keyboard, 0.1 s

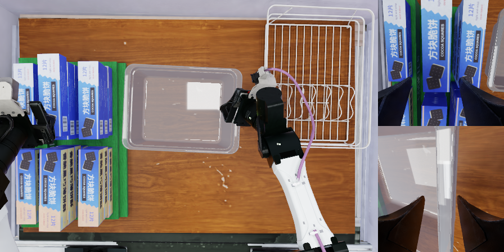R 124 869 42, -39 77 51, 88 47 -3, 47. L -349 674 7, -2 79 62, 100 1 2, 67. Camera 971, 0 100 -2, 100 0 0

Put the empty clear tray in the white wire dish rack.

R> f1 L> d3 r5 s12
